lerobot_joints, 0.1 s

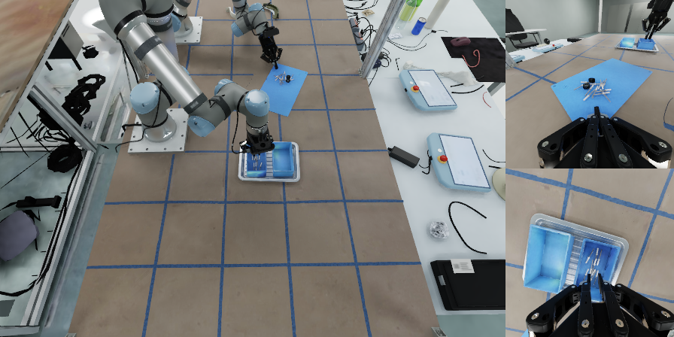R joints 52 -84 124 -131 -89 38, 438 -536 71, 0 1 -100, -97 -25 0, 19. L joints -90 -131 -125 19 41 50, 554 42 16, 35 -75 -56, -90 -43 0, 0. Camera 419 -1112 993, 0 48 -88, 100 -1 0
{"right_j1.pos": 52.4, "right_j2.pos": -83.6, "right_j3.pos": 123.8, "right_j4.pos": -130.6, "right_j5.pos": -88.7, "right_j6.pos": 37.8, "right_grip.pos": 21, "left_j1.pos": -89.9, "left_j2.pos": -131.0, "left_j3.pos": -125.1, "left_j4.pos": 18.5, "left_j5.pos": 41.1, "left_j6.pos": 49.7, "left_grip.pos": 0}

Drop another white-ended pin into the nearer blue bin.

{"right_j1.pos": 52.5, "right_j2.pos": -84.4, "right_j3.pos": 123.2, "right_j4.pos": -129.4, "right_j5.pos": -88.8, "right_j6.pos": 37.8, "right_grip.pos": 20, "left_j1.pos": -89.9, "left_j2.pos": -131.0, "left_j3.pos": -125.1, "left_j4.pos": 18.5, "left_j5.pos": 41.1, "left_j6.pos": 49.7, "left_grip.pos": 0}
